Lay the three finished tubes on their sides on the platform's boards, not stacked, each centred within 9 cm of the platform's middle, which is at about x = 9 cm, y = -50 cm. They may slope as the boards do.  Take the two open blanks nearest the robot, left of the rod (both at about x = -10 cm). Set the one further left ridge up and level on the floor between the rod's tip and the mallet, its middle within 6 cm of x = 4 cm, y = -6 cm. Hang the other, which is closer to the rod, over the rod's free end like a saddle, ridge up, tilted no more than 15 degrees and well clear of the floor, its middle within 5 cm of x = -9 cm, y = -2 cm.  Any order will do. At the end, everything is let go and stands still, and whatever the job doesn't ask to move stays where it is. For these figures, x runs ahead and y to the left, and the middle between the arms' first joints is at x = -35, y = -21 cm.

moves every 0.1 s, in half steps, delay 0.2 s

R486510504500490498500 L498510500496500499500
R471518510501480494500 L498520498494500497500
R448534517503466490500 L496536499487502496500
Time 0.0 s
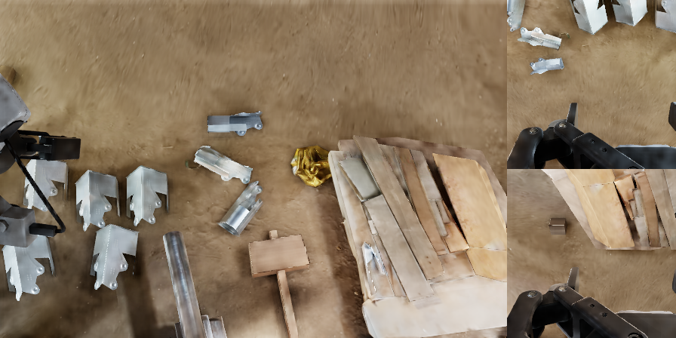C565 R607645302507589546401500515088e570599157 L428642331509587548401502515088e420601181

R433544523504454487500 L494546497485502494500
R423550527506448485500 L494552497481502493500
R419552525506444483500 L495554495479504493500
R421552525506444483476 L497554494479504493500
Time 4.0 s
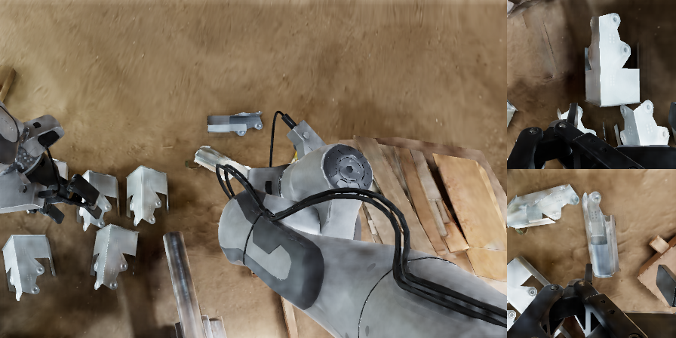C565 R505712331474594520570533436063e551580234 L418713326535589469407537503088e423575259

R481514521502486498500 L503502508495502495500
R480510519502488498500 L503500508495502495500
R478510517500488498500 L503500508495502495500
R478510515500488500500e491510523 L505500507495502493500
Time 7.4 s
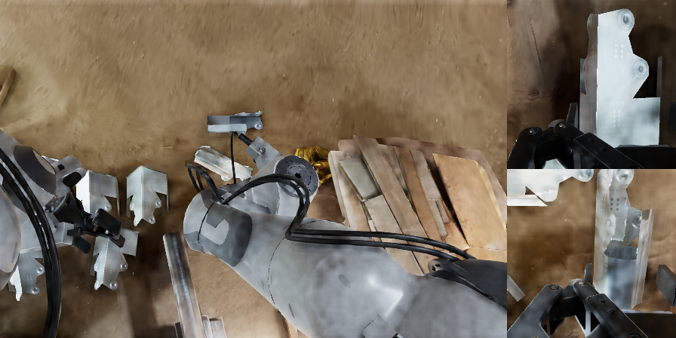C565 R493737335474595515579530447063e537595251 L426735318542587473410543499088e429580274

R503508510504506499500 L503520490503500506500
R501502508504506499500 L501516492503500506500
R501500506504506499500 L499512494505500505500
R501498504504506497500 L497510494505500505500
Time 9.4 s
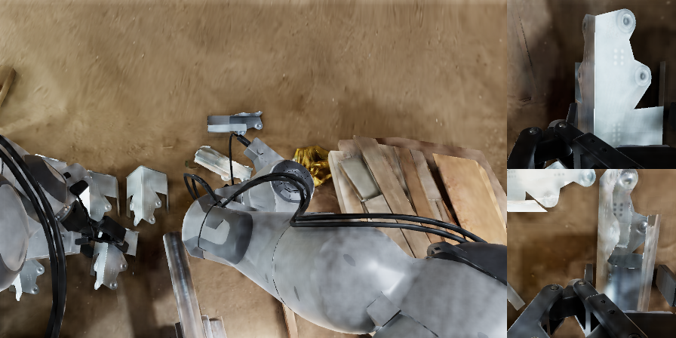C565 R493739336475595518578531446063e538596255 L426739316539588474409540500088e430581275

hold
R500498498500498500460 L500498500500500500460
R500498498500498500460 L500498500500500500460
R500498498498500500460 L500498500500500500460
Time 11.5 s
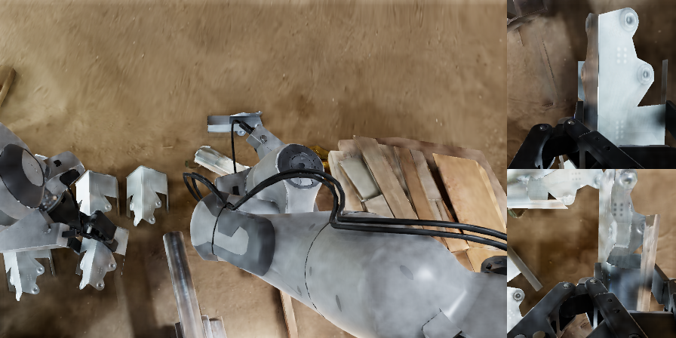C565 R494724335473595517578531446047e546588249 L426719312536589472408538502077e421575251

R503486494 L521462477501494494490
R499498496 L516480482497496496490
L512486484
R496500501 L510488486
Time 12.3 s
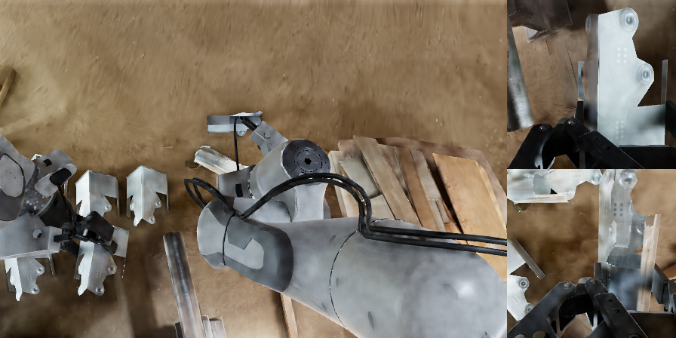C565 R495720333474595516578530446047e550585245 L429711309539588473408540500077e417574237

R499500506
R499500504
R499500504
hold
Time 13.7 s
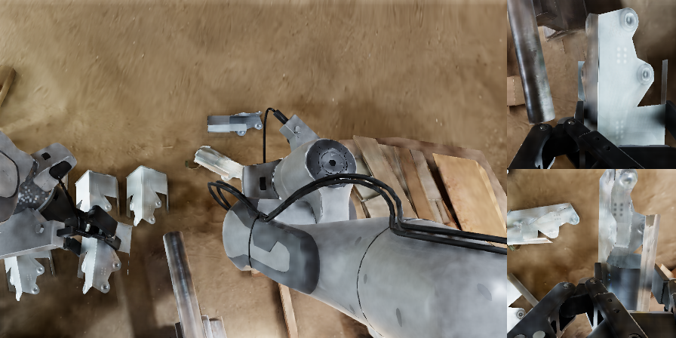C565 R511717338480595523571530436047e555582243 L434702309540588475409540495077e416576227

R586466480502524500490 L543464492502490498490
R568472481500518502490 L535472493502492498490
R570472480501518504490 L544478494501490496490
R572470482503520504490 L554482495501490496490
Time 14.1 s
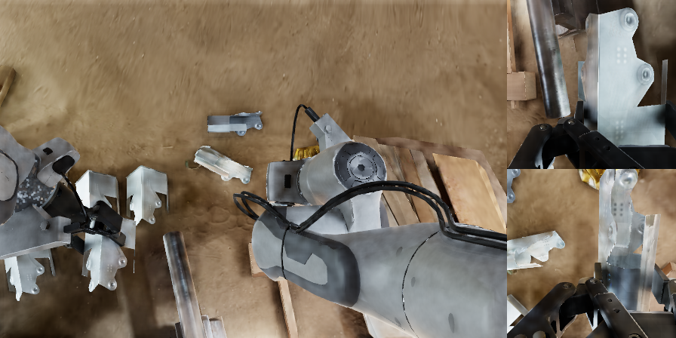C565 R524713337485595527564530429047e563578239 L438697308540589478408539491077e416577220

R583468485502524502490 L564486495501488496490
R564472483503518504490 L556488498501492496490
R566470483503520504490 L559496500503490495490
R575470486503522504490 L561502502503490495490
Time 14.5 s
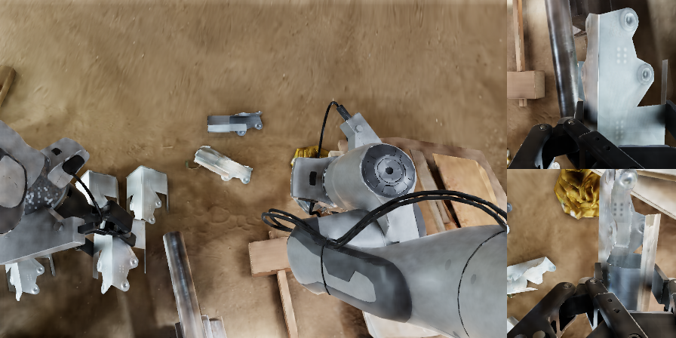C565 R535710337489595530557531424047e571576236 L444696306540589478409538487077e416578216

R589468490503524504490 L567506503503488495490
R576472492503520504490 L555508507505490495490
R578470491503520504490 L555514507506490497490
R579470489502522502490 L558518508506488497490
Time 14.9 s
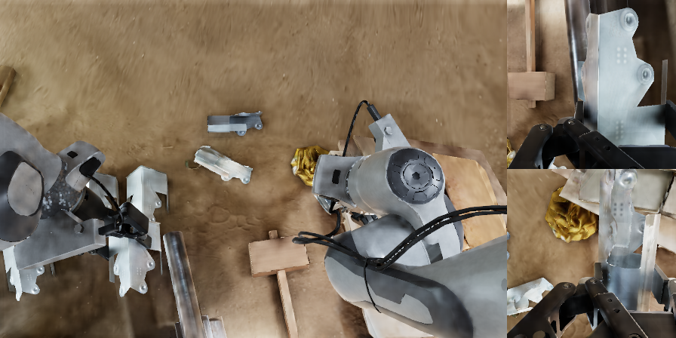C565 R546706337492594533549533419047e578575233 L451696305542588479409539483077e415579215

R589468490502524500490 L563524506506486497490
R571474488500518500490 L551520507506490497490
R575474488500520500490 L545528506506490497490
R579474489500522500490 L542536508504488497490e508490529
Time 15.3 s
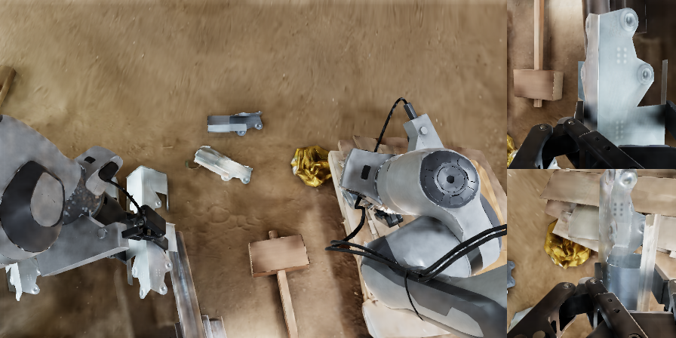C565 R558703338496593536540534415047e584574229 L458699305542589482410539480077e415579215

R591476490500524498490 L542546508504488497490e512484543
R575480490500520498490 L533540508502490498490
R578492491500518498490 L523550509
R574504494500514498490 L516552512
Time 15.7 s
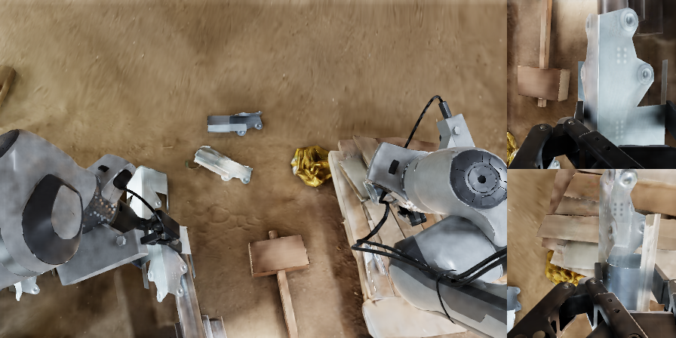C565 R568701338500593537532535412047e587574226 L462703304544588484412540476077e416578217

R574512496500514498490 L512556515
R568514499500512498490 L510554513
R551524503502508500490 L506548513
R535532505 L504542514
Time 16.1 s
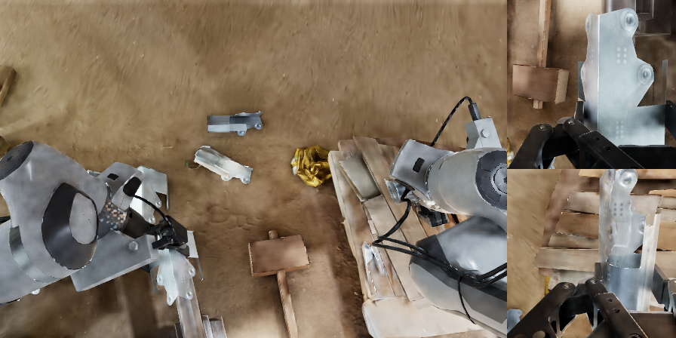C565 R577701338503593537526535410047e588574225 L464709304544588485412540474077e417576223

R523538507 L502536514
R519538507 L502530514
R517530508 L500524514
R515526508 L500522516
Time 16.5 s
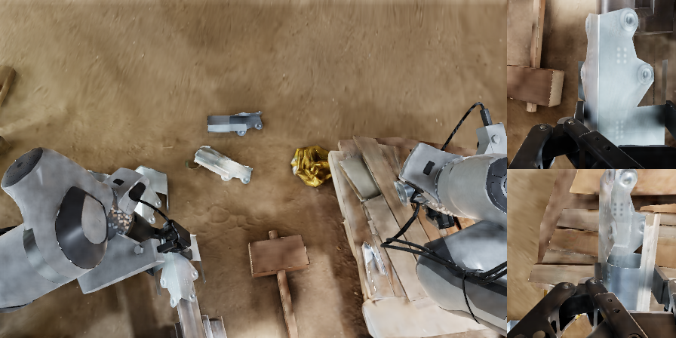C565 R580705338503592538524536410047e587574228 L464713304544588484412540474077e418575229

R511522509 L500520516
R511522509 L502520516e519494534
R509520509 L502520516e518494532
R509518509 L500518516
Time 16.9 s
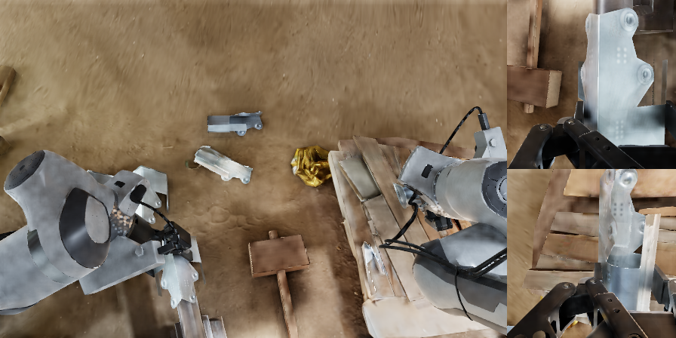C565 R581708338503592538524536410047e585575232 L465715304545588484412540474077e419574231

R509514507 L496516517
R511510507 L494514519506502501490
R511506507 L496512519506500501490
R511504507 L498508514
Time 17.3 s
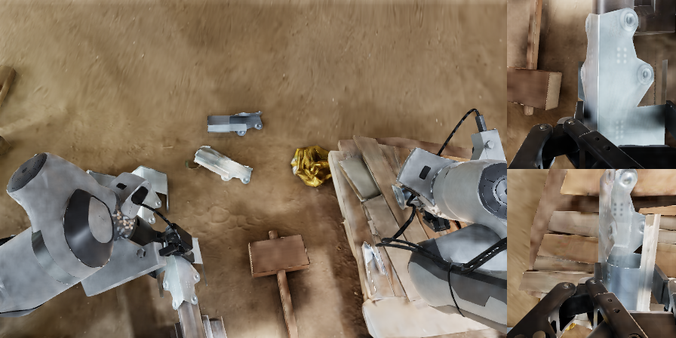C565 R580710338503593538524536410047e584575233 L465716304545588485412541475077e420574233

R511502507 L497506510
R511502507 L497506506
R509502507 L497504505
R505502505 L496504503
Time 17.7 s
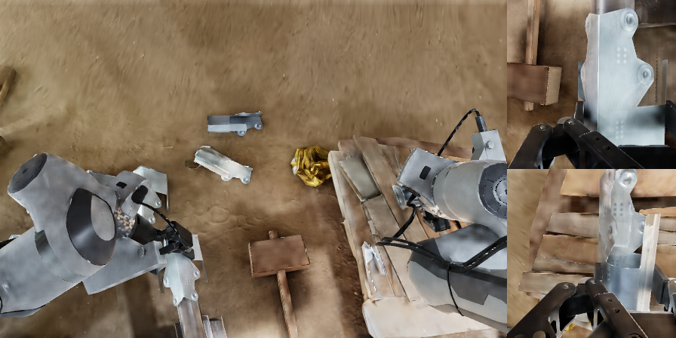C565 R581710339503593538524536410047e584575234 L465716305545588486412541475077e421574234

R503502506 L496504503
R501500504 L496504503
L496502503
L496504503
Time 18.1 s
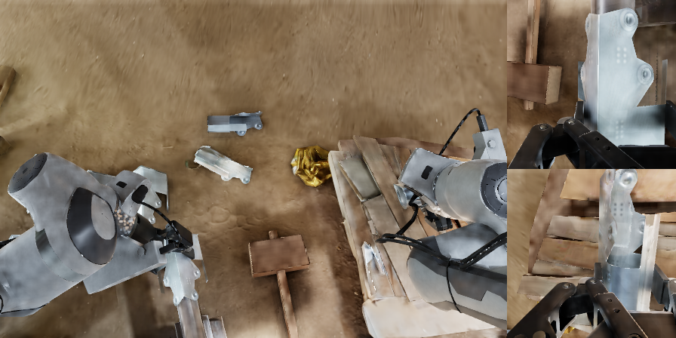C565 R582710339503592538525536410047e583575234 L465716305545588486412541475077e421574234

L496502503
L496502503
L496502503
L496504503
L498500500
L500496498
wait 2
R500500500498500500514 L500496498500500500514
R500500500498500500514 L500496498500500500511
R500500500498500500514 L500496498500500500511
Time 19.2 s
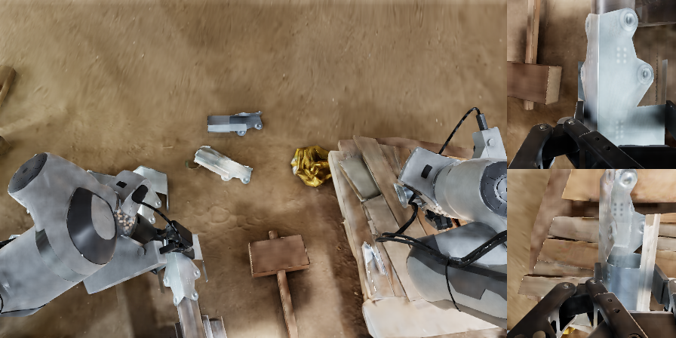C565 R582710339503592538525536410050e583575234 L465717306545588486412541475079e421574234

R500502498498500498508 L501496496500500500505
L501496496
L501496496
L501496496
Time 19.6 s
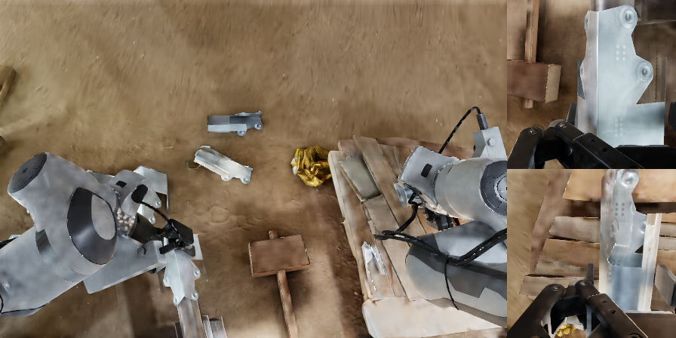C565 R582710339503593538524536410061e583575234 L465717306545588486412541475088e421574235

L501496496
L503496495
L503496495
L503496495
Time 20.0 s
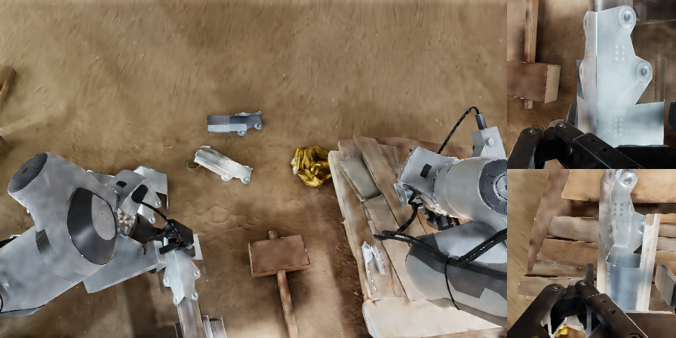C565 R582710339504593537525535410061e583575235 L465717306544589486412540475088e421574234

L503496495
L501496496
L501498494
L501498494
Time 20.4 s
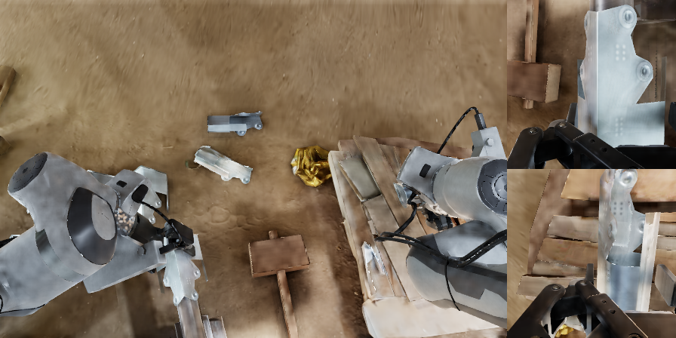C565 R582710339504593537525535410061e583575235 L465716306545589487412541475088e421574234

L501498494
L501498496
hold
hold
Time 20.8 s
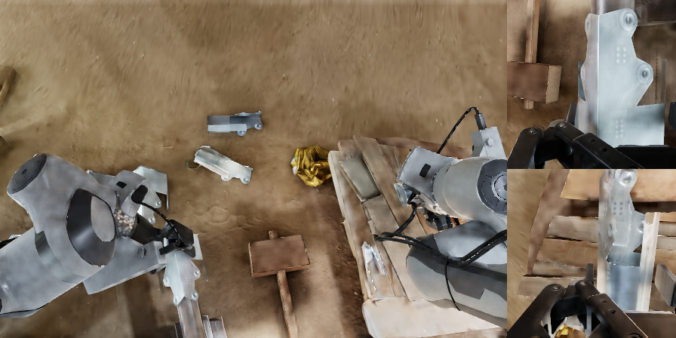C565 R582710339504593537525535410061e583575235 L465716305545588486412541475088e420574233

hold
hold
hold
hold
R503474492 L492484499
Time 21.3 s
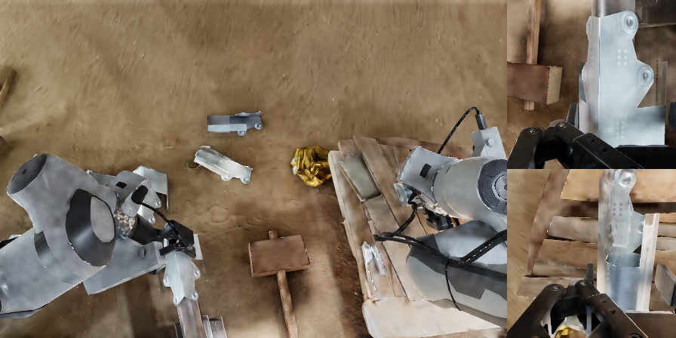C565 R582710339504593537525535410061e583575234 L465716305545588486412541475088e420574233

R506448481 L486468498
R473420481 L471442496
R439396484 L463422497
R410410494503502508500 L456426500502498502500
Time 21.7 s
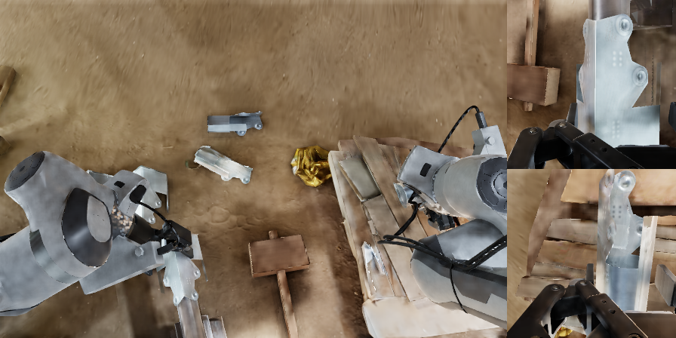C565 R582707339506593536525533409061e585575231 L463714304544589484412539475088e420575228

R399436502501504508500 L452436504501498506500
R400464508499506508500 L450450507499498508500
R428486506499504506500 L467468509499498506500
R425498512497504506500 L464480515497498510500
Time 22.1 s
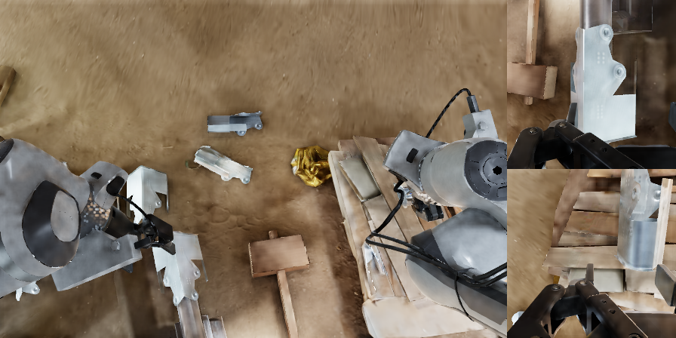C565 R570696340505593538524536410061e587574223 L455704304542590485411537474088e419578216

R420506519497506505500 L458488518494500515500
R409508527495506505500 L448490521493500519500
R424510522497506505500 L460492520494500513500
R421514529497506505500 L459498522492500515500
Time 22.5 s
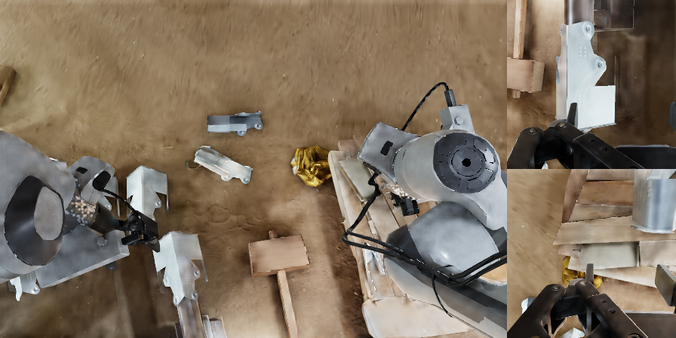C565 R559695342504593537521536409061e584574225 L448702304535592484409530473088e421579213

R419516531497506505500 L455504524492500515500e527480551
R410516536495506505500 L447508527491500519500
R427512530496504503500 L459508524490500514500
R426516534496504503500 L459510526490500514500
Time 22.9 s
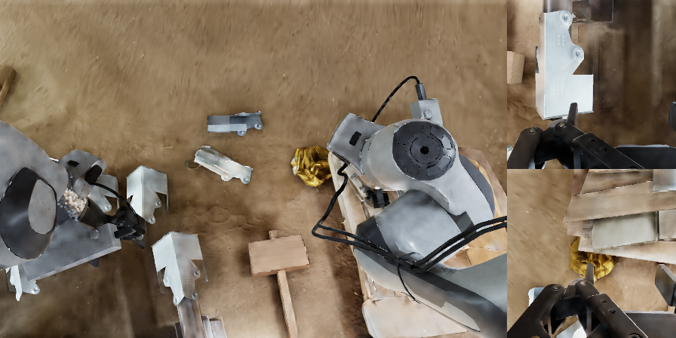C565 R548696345503593537519535408061e579575231 L441702306528595483407522471088e423578214

R424518539497506505500 L455514526490500515500
R415518544497506505500 L449518529489500520500
R432516535496506503500 L463514527492500513500
R429518540496506503500 L462516529492500513500
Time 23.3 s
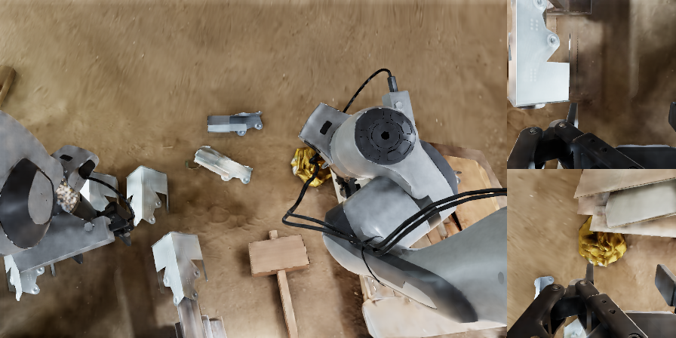C565 R537698351502593536516535408061e572577238 L433704308518596480406511469088e426576219

R427520544497506505500 L456518532492500515500
R418522550497506505500 L448522535491500519500
R435518539496504503500 L462520533492502513500
R431522544496504503500 L462522535492502513500
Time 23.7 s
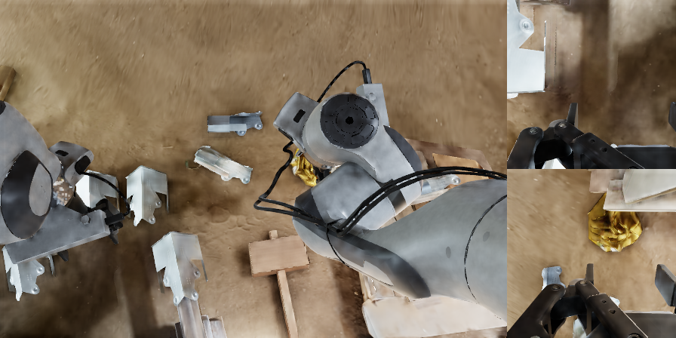C565 R529700356502594535514534407061e566579243 L426705309511597477405503468088e427575224

R430522550496506503500 L458524536492502515500
R421524557497506505500 L449526539493500519500
R435518545499506504500 L463524537496500513500
R434522549499506504500 L463526539496500513500
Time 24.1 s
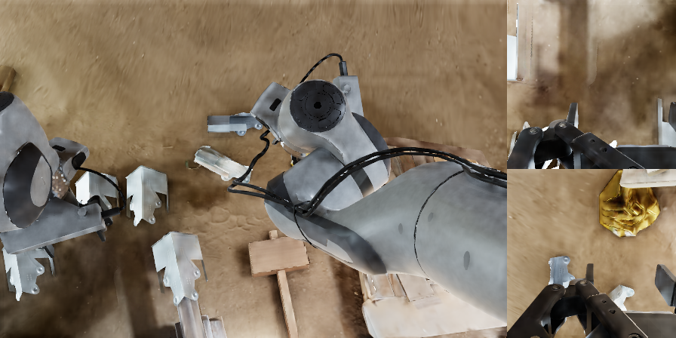C565 R518704363502594534511533406061e559584251 L418707311502596472406492467088e428574231

R432524552498506502500 L459528540496502515500
R425526559496506503500 L449530541494502519500
R438520547 L463528539496502513500
R435522553499504504500 L463530539496502513500
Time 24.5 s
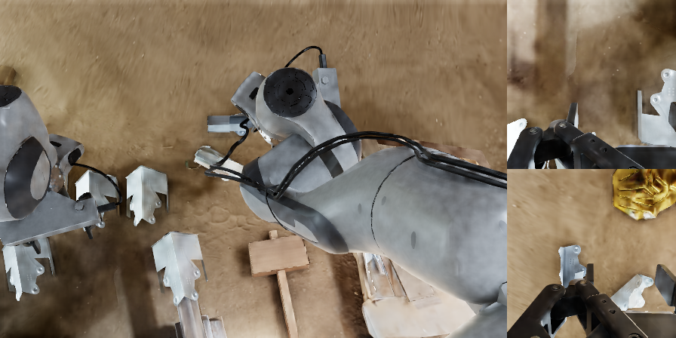C565 R511707369501594533509533406061e553589256 L412708312495595470407484467088e428573237

R433524558499504504500e464554549 L459532542496500515500
R426526565499506504500e461564556 L451534543494500517500
R441522552499504504500 L465530539495502511500
R443522556499504504500 L467532539495502511500
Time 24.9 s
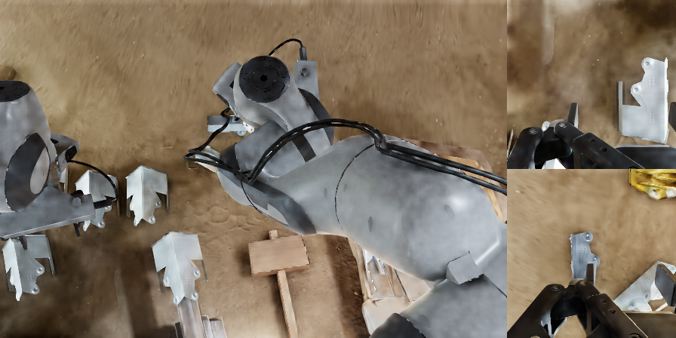C565 R501711377501595532506532405061e548596263 L404710315485593466410474466088e428573244

R445522554499504504500 L467532539495502511500
R445520554499504504500 L467532537496502513500
R446518550499504504500 L471532536497502510500
R451514541 L476530533497502508500
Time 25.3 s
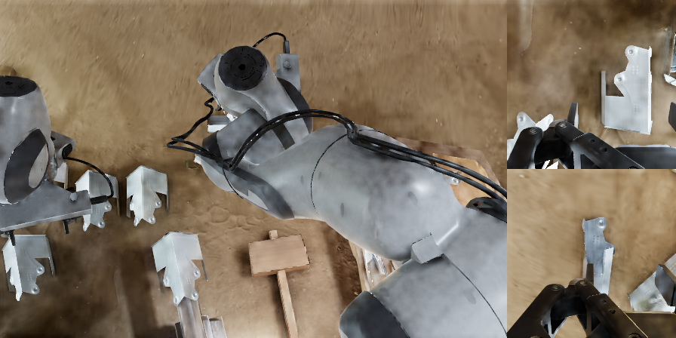C565 R495714384501595532504532405061e544603268 L398712317479591464412466466088e427574250

R456512534 L482528533497502505500
R462508529499502504500 L488526530498502502500
R467504525 L490526528498504502500
R470504520 L491524525
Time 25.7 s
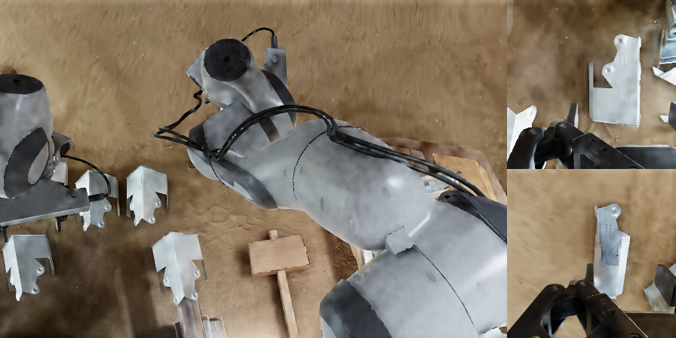C565 R491716388501595532503532405061e542608272 L395713318475589463414462466088e426574254

R472502518 L493524525498504502500
R472502516497502505500 L493524525
R472502516 L493524525498502500500
R475500511 L497522523
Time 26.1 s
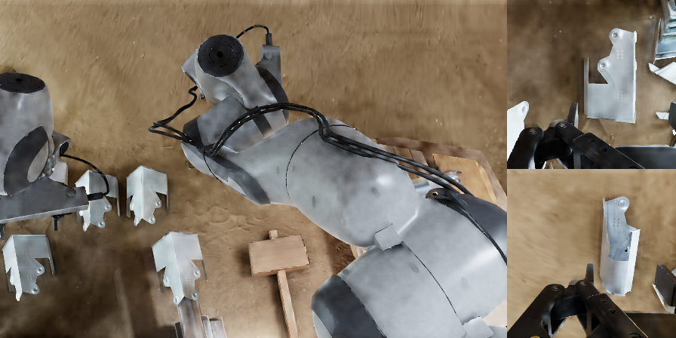C565 R489717391501595531502531405061e540612274 L392714319472588462415459467088e426575257

R481498507 L501520522
R482498502 L503520520
R484496500 L504518518
R486496498 L504518518
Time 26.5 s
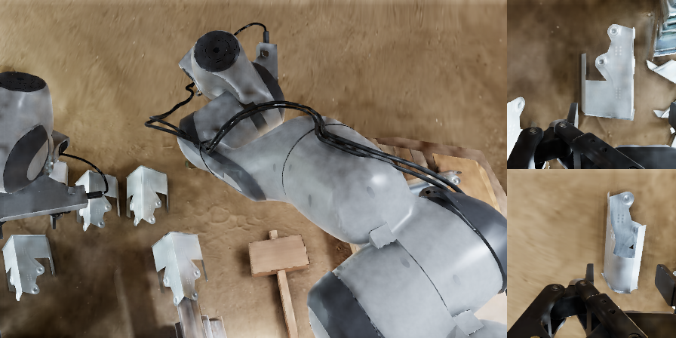C565 R488718392501595531501531405061e540614275 L392714320472588462415459466088e425575258

R486496498 L504518516
R490496497 L506514513
R492498499 L505510509
R496498499 L505504505
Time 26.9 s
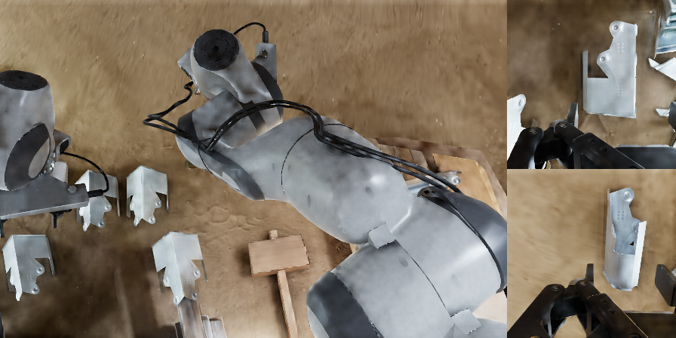C565 R486718392500595531500531405061e540614275 L392716321472588461415459467088e425576260

L505500503
L504496499
L504496497
L502496498
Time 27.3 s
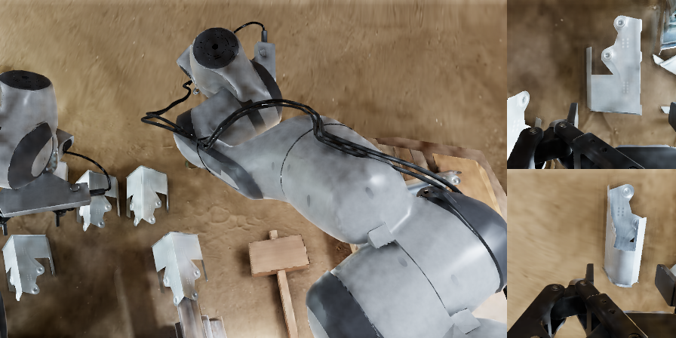C565 R486717392499595530501530405061e540615275 L392717322472588461415459468088e425576262

L502496498
L502496498
L502496498
L502496498
L502496498
L499496496
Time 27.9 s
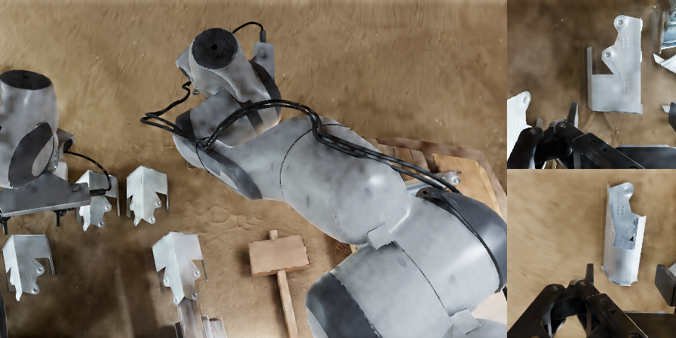C565 R485717392499595530501530405061e539615275 L392717322473588461414459468088e425576262

L499498496
L501500494
L501500494
L501502494
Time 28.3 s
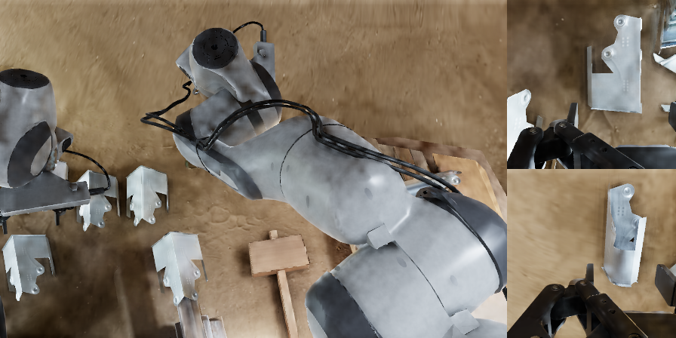C565 R486717392499595530501530405061e539615275 L392716322473588462414460468088e425576262

L501502496
L501500496
hold
hold
hold
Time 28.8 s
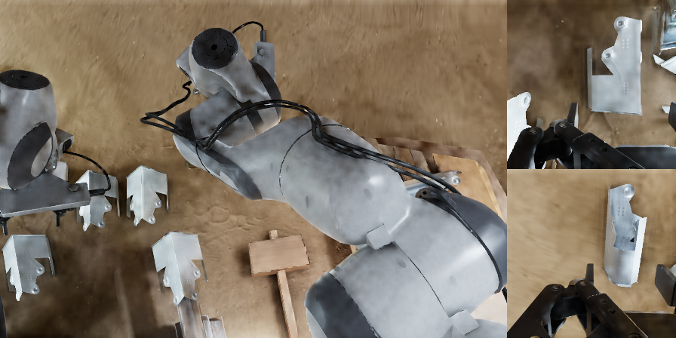C565 R486717392499595530501530405061e539615275 L392716322473588462414460468088e425576261

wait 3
R493518495 L491518493
R485534492500504500500 L484536486
R481558496 L473562477
R482572504502508500500 L466578474
R484568514504508501500 L465578477
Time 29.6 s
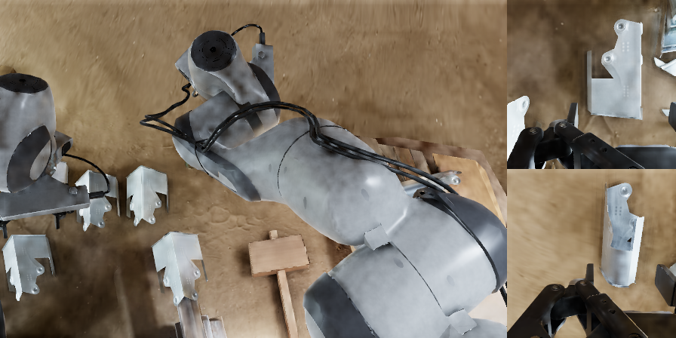C565 R485721390500596529502529404061e538616275 L392719320474589462414460467088e424576262

R485560526506506503500 L467574480
R488548530506506503500 L472566486
R490538532505504503500 L476558489
R490530532505504503500 L479552491
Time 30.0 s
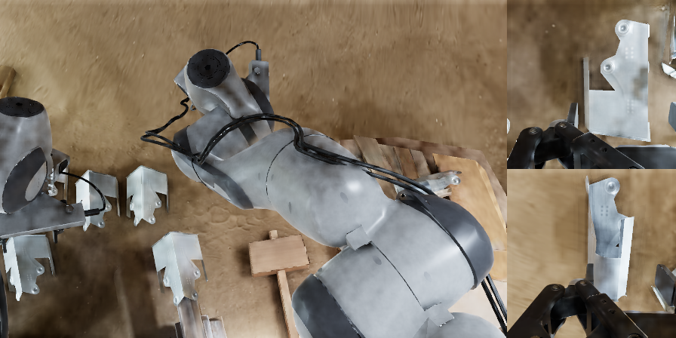C565 R484731390502596528500528404061e536622277 L388728315474589461414461468088e422578267

R490526530505504505500 L481544494
R492522527505504505500 L481538496
R493516525505504505500 L484532498
R493514525505504505500 L484530498
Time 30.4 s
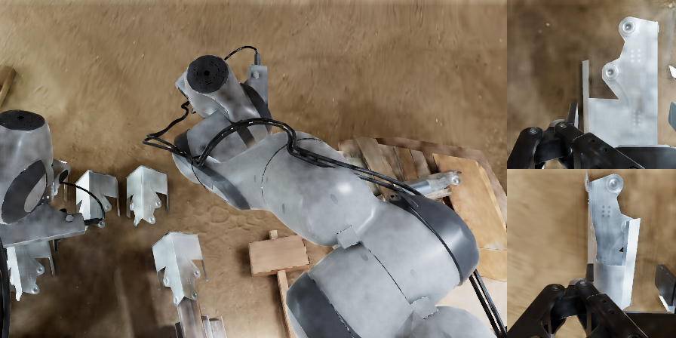C565 R484735391502596529500529404061e535626278 L387733313474588461414461468088e421579271

R493520521505504505500 L486530498
R493526521503504504500 L485532496
R493528519503502504500 L485530496
R494528515 L488526498
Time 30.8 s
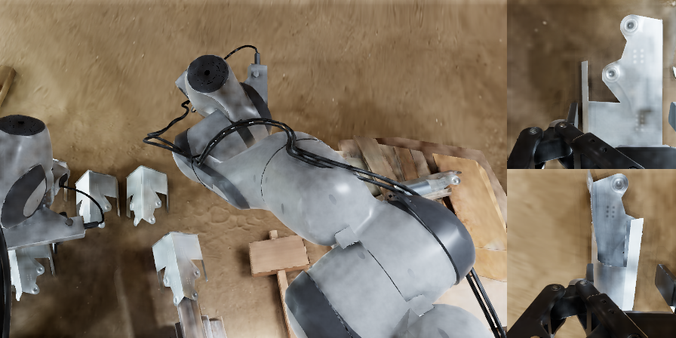C565 R484735393502595530500530405061e535627279 L386735312474588461414461468088e420580273

R493528511 L488522500
R495528509 L490518503
R495528507 L490516503
R493524507 L490516503
